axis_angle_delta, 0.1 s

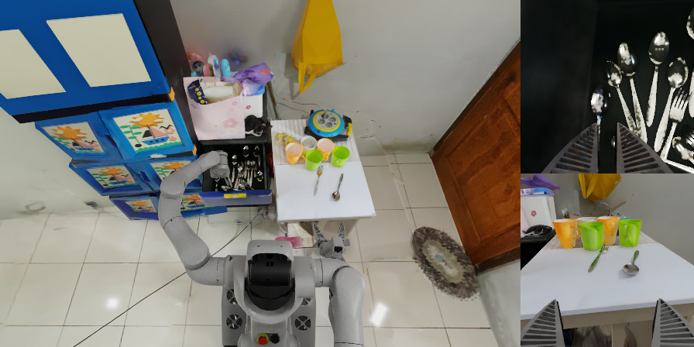R 282 -266 47, 93 -3 -36, -4 -100 -2, 119. L 641 285 -136, 31 18 -94, 15 -98 -14, 21. Camera -199 4 1290, 52 3 -86, 2 -100 -2

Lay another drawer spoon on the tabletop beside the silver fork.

left position: -0.4 0.9 -3.2; rotation: 0.55 0.51 0.66 2.8; gripper: 2.2
